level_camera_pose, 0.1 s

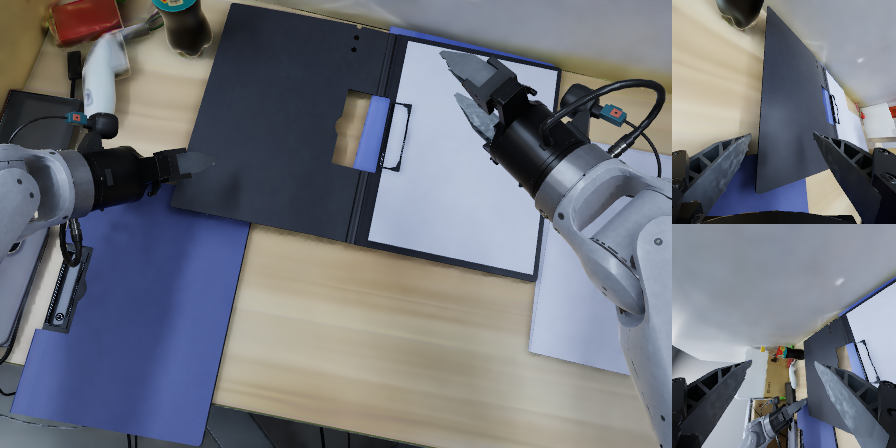R 121 623 368, -57 26 78, 34 94 -7, 75. L -184 830 361, 66 63 40, 73 -67 -16, 74. Camera 874, 0 94 33, 100 0 0
R530656342443526578534594493075 L454707340566563540573433484074

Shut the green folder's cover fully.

L457707340567563540573433484075
